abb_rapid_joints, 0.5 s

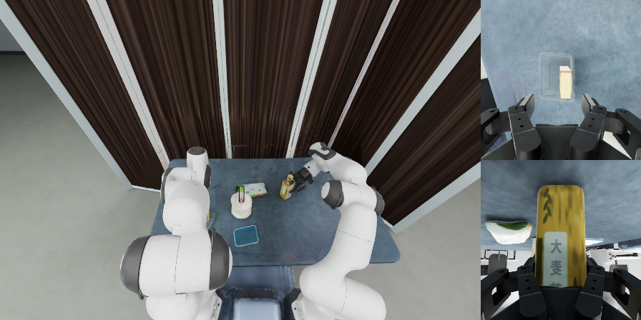R joints -19 56 11 -75 35 81 -6, 578 -189 92, -48 77 -42, -85 -52 1, 49. L joints 30 -19 -26 -147 -4 125 -118, 396 290 219, -10 7 -99, 98 -15 -11, 60. Camera -128 72 1120, 67 2 -75, 4 -100 0
T_ROB_R: MoveAbsJ [-18.9,55.7,10.6,-75.2,35.4,81.2,-6.5], vmax, fine, tool0;
T_ROB_R: g_MoveTo 49.5;
T_ROB_L: MoveAbsJ [30.1,-18.8,-26.2,-146.9,-4.2,124.6,-118.1], vmax, fine, tool0;
T_ROB_L: g_MoveTo 59.7;

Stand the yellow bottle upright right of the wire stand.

T_ROB_R: MoveAbsJ [-19.0,55.5,10.7,-75.6,35.5,81.8,-6.7], vmax, fine, tool0;
T_ROB_R: g_MoveTo 17.0;
T_ROB_L: g_MoveTo 59.8;
